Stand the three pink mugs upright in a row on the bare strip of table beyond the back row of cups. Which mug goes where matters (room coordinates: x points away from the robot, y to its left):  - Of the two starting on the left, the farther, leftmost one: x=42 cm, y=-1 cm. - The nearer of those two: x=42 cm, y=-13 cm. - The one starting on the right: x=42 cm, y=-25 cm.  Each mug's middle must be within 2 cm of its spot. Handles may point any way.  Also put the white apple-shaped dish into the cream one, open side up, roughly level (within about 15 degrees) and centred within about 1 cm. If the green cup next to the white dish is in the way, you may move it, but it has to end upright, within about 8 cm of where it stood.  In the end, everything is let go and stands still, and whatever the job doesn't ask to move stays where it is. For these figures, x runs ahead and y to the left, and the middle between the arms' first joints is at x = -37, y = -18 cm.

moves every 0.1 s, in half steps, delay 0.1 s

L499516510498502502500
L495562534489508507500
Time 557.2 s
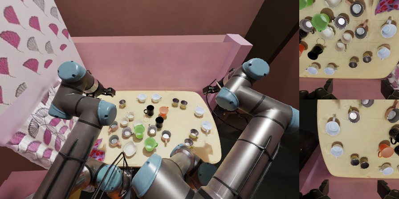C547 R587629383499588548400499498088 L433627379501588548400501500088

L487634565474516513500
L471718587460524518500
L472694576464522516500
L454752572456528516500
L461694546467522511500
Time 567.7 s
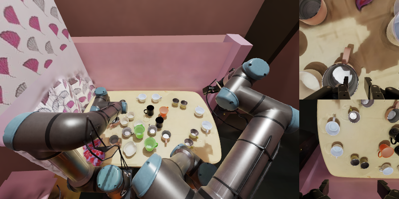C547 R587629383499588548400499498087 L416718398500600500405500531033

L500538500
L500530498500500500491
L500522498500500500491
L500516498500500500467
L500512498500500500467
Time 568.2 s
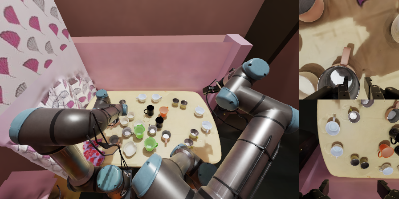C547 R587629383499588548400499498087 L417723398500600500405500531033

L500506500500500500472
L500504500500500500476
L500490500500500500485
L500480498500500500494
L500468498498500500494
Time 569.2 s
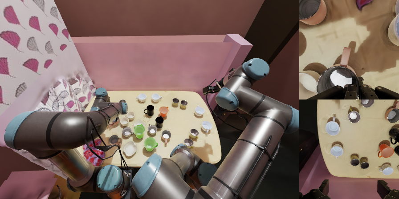C547 R587629383499588548400499498087 L417718398500600500405500531006

L500456502
L500454502
L500450502
L500460502
L500470502
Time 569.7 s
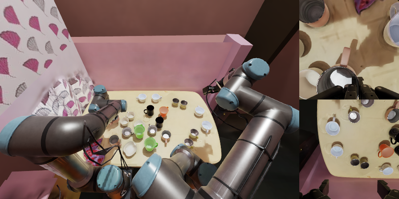C547 R587629383499588548400499498087 L417712398500600500405500531006

L500482502
L500490502
L500494502
L500496502
hold
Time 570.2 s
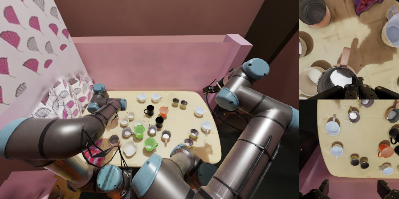C547 R587629383499588548400499498087 L417709398500600500405500531006

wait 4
L501500506
L507494529
L516488562
L528484601
L540478643498496500494
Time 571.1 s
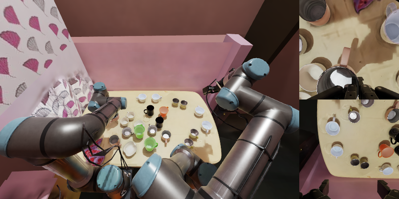C547 R587629383499588548400499498087 L417708402500600500405500531006

L554478678
L567478708
L581484730500494500494
L593492743
L577498687
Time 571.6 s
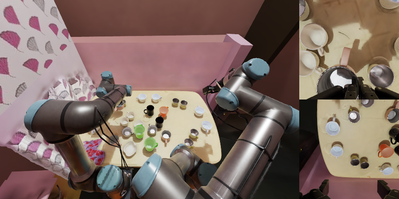C547 R587629383499588548400499498087 L425704428500600500404500529006

L583506688
L592514684500496500494
L603522694
L613532693498494500495
L614538681
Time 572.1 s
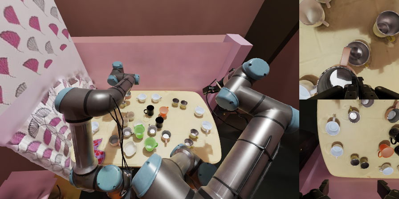C547 R587629383499588548400499498087 L438705459500600500404500527006

L608542660
L599542635500496500495
L582540605
L563532575
L541524547
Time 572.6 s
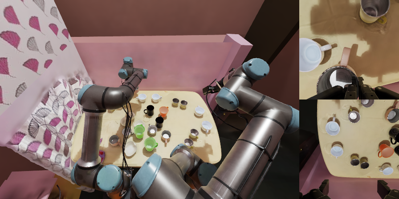C547 R587629383499588548400499498087 L453710482500600500403500525006

L523516527
L513510513
L508508505
L504506502
L502506500
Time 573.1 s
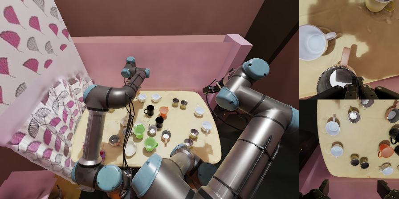C547 R587629383499588548400499498087 L457711486500600501403500525006

L502506500
L500504500
hold
hold
hold
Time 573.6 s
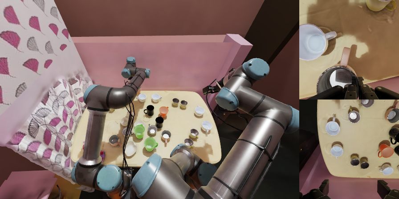C547 R587629383499588548400499498087 L457712486500600500403500525006

hold
L500522500
L500566500
L500590500
L500582498
L500560498
L500536498
L500520498
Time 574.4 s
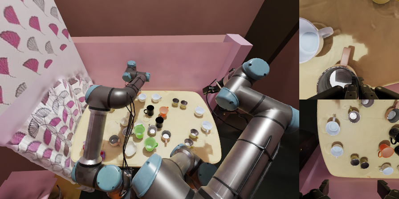C547 R587629383499588548400499498087 L457721487500600500403500525006

L500508498
hold
hold
L500496498
L500496498
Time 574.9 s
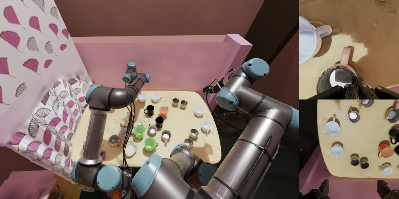C547 R587629383499588548400499498087 L457724487500600501403500525006

L500496498
L500496498
L500496498
L500496498
L500496498
L500496498
L500496498498498500514
L500498498498498500509
L500496498498498500521
L500494498498500500521
L500486498498500500517
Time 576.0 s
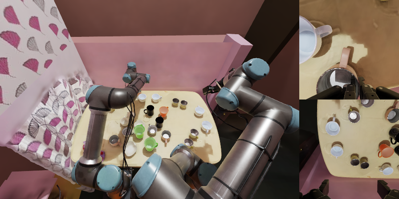C547 R587629383499588548400499498087 L457725486500600500403500524013

L500476500500500500509
L500464502500500500512
L500454502500500500507
L500442502502500500507
L500436502502500500507
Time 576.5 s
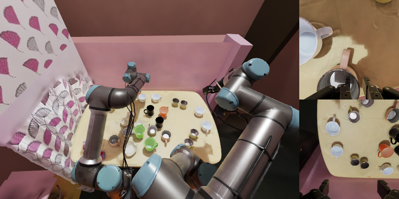C547 R587629383499588548400499498087 L457724486500600499403500524028

L500434502
L500434502
L500446502
L500458502
L500468502
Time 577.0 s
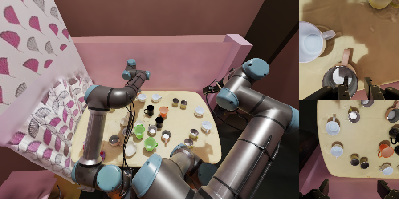C547 R587629383499588548400499498087 L457717486500600499403500524033

L500474502
L500480502
L500486502
L500494502
hold
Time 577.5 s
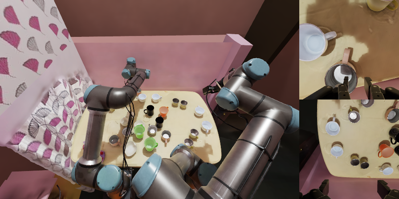C547 R587629383499588548400499498087 L457713486500600500403500524033

hold
L500506500
L500506500
L500506500
L500506500
L500506498
L500506498
L500504498
hold
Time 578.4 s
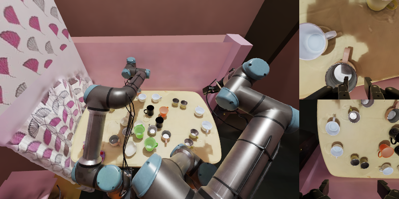C547 R587629383499588548400499498087 L457713486500600500403500524033

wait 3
L498496496
L495486485500496500500
L489472469500490500500
L483452446500484500500
L474434421502476500500
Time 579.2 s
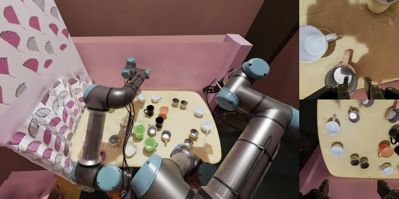C547 R587629383499588548400499498087 L457714485500600499403500523033

L467422392502470500500
L458414365502464498500
L451408336502458498500
L445410309502454498500
L440416283500450500500
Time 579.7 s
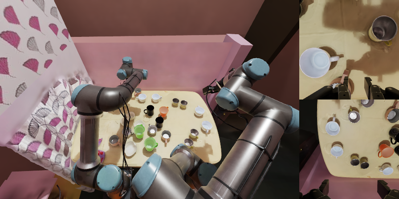C547 R587629383499588548400499498087 L452702468500600500400500507033

L436426260500446500500
L449448310500458500500
L447460297502456500500
L444476281502454500500
L439488252502450500500
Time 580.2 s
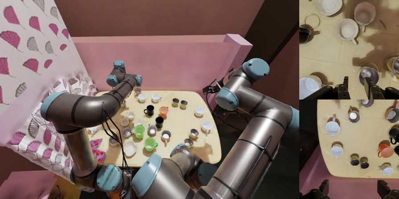C547 R587629383499588548400499498087 L443692436500600499402500482033

L452496300502460500500
L450510286502458500500
L449526278500456500500
L447544259500452500500
L457540309500462500500
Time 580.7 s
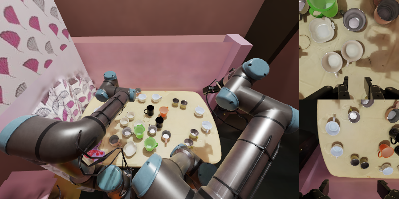C547 R587629383499588548400499498087 L436692403500600500408500460033

L458552305502460500500
L459564309502460500500
L460576303502460500500
L460584307502460500500
L464586321502462500500
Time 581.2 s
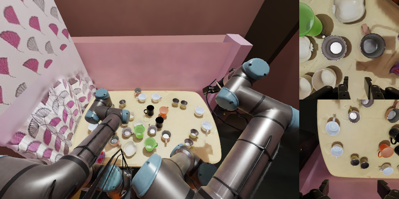C547 R587629383499588548400499498087 L429701372500600500419499442033

L470582346500468498500
L475570377500474498500
L483554412500480498500
L490534445500488500500
L495520469502492500500
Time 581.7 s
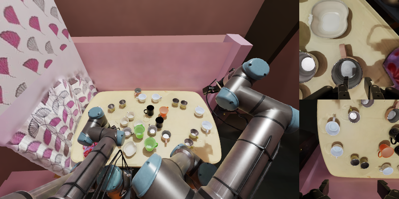C547 R587629383499588548400499498087 L425712350500600499429500430033

L497508486
L499504494
hold
hold
hold
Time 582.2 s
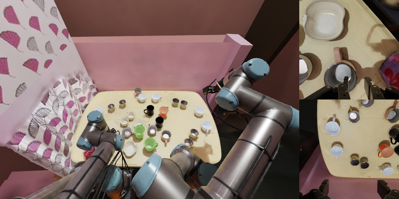C547 R587629383499588548400499498087 L424714347500600500431500428033

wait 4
L500512502
L500524502
L500536500
L500544500
L500546500
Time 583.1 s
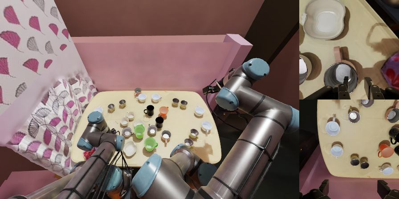C547 R587629383499588548400499498087 L424715348500600501431500428033

L502542500
L500536498
L500532498
L500526498498500500491
L500520498498500500491
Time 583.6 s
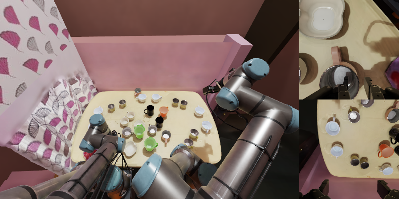C547 R587629383499588548400499498087 L424722348500600501431500428033

L500514498498500500467
L500510498500500500467
L500506500500500500472
L500502500500500500476
L500490500500500500485
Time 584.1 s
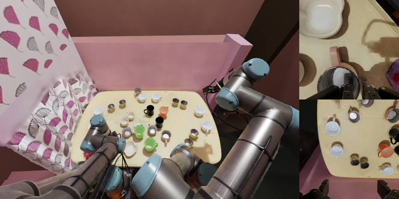C547 R587629383499588548400499498087 L424724348500600500431500428010

L500478498500500500495
L500466498500500500495
L502456502500500500495
L502450502
L502448502
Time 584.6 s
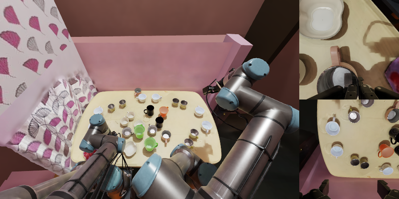C547 R587629383499588548400499498087 L424721347500600500431500428005

L500446502
L500458502
L500470502
L500482502
L500488502
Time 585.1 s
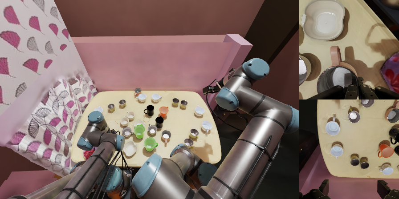C547 R587629383499588548400499498087 L424715347500600500431500428005

L500494502
hold
hold
hold
hold
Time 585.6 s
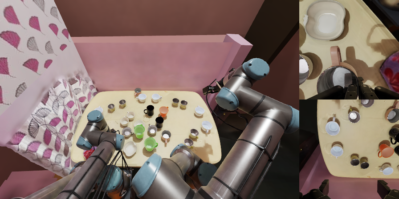C547 R587629383499588548400499498087 L424713348500600500431500428005

L501498506
L506488521500504500495
L511472545500508500495
L520452576500512500495
L531436612500518500495
L541422645500522500495
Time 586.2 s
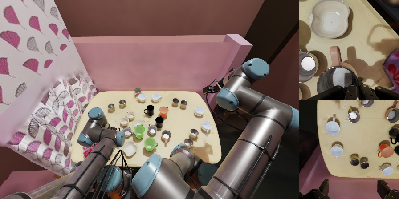C547 R587629383499588548400499498087 L426711353500600500429500430005

L552412678500528500495
L563408708500532500495
L574408735500534500495
L561432687500528500495
L572440702500530500495
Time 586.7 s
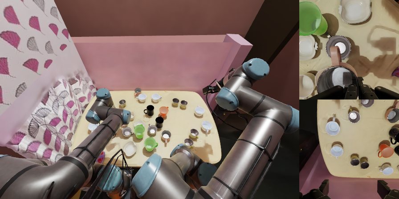C547 R587629383499588548400499498087 L433698379500600500420500440005

L582450718498532500495
L597458747498536500495
L580470701498530500495
L590482714500532500495
L600498721500534500495
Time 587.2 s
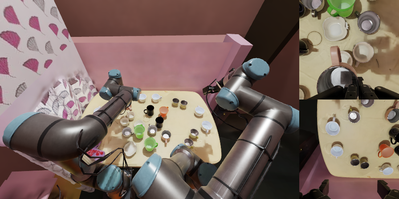C547 R587629383499588548400499498087 L445690412500600500411500454005

L614514741500538500495
L593516693500530500495
L600532695500532500495
L605546692500532500495
L612562697500534500495
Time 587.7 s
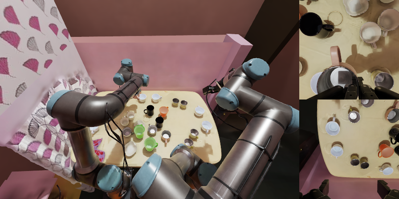C547 R587629383499588548400499498087 L459691444500600500405500470005

L619576695500536500495
L616586683498534500495
L608590662498532500495
L598590637498530500495
L583582611500526500495
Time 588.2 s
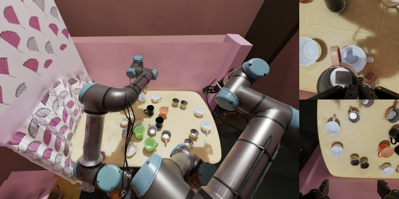C547 R587629383499588548400499498087 L476702472500600500401500487005

L568570585500520500495
L550552559500514500495
L533536536500510500495
L518522520
L509512509
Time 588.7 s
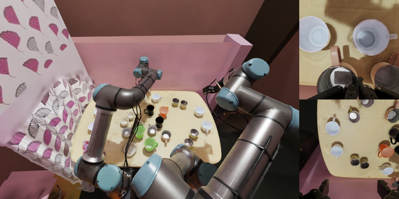C547 R587629383499588548400499498087 L485711484500600500400500497005

L506506505
L504504500
hold
hold
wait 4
L500522500
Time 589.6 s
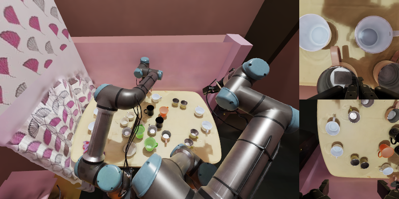C547 R587629383499588548400499498087 L486712485500600500400500498005

L500566502
L500588500
L498580500
L498558498
L498534498
L498518500
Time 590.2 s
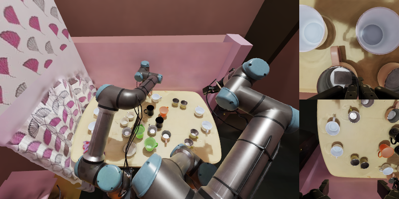C547 R587629383499588548400499498087 L486721485500600500400500498005

L498510500
L498506500
hold
hold
hold
